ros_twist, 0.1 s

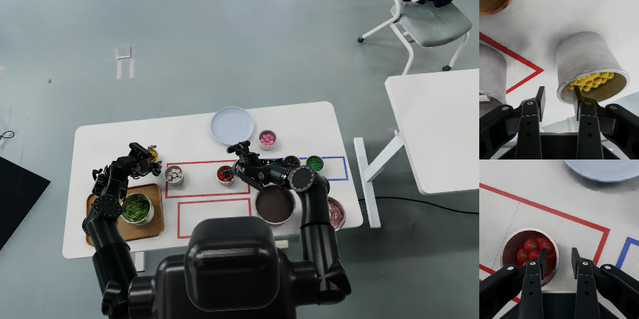R 471 -41 64, 35 24 -91, 35 -93 -11, 36. L 537 284 64, 50 -30 -81, 64 76 12, 35. Camera -36 -47 1313, 40 -1 -91, -7 -100 -2

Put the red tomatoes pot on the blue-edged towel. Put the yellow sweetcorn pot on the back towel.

right_twist: {linear: {x: -0.001, y: 0.004, z: 0.005}, angular: {x: 0.00, y: 0.00, z: 0.00}}
right_gripper: {position: 0.000}
left_twist: {linear: {x: 0.002, y: -0.006, z: 0.001}, angular: {x: 0.00, y: 0.00, z: 0.00}}
left_gripper: {position: 0.000}
